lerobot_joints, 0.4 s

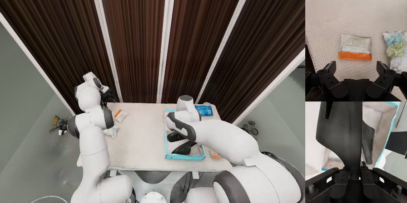R joints 2 -12 15 -144 3 122 41, 382 -136 199, -17 -6 -98, -94 -30 18, 11. L joints 20 52 4 -63 -22 93 94, 657 428 121, -19 -44 -88, -94 35 3, 85. Camera -61 52 1060, 65 1 -76, 6 -100 3
{"right_j1.pos": 1.9, "right_j2.pos": -11.8, "right_j3.pos": 15.0, "right_j4.pos": -143.7, "right_j5.pos": 3.2, "right_j6.pos": 122.0, "right_j7.pos": 41.5, "right_grip.pos": 13, "left_j1.pos": 20.1, "left_j2.pos": 52.3, "left_j3.pos": 4.0, "left_j4.pos": -63.2, "left_j5.pos": -22.5, "left_j6.pos": 93.0, "left_j7.pos": 93.6, "left_grip.pos": 100}

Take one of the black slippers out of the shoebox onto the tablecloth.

{"right_j1.pos": 1.9, "right_j2.pos": -11.8, "right_j3.pos": 15.0, "right_j4.pos": -143.7, "right_j5.pos": 3.2, "right_j6.pos": 122.0, "right_j7.pos": 41.5, "right_grip.pos": 0, "left_j1.pos": 20.4, "left_j2.pos": 53.3, "left_j3.pos": 3.4, "left_j4.pos": -61.7, "left_j5.pos": -21.4, "left_j6.pos": 93.0, "left_j7.pos": 97.4, "left_grip.pos": 100}
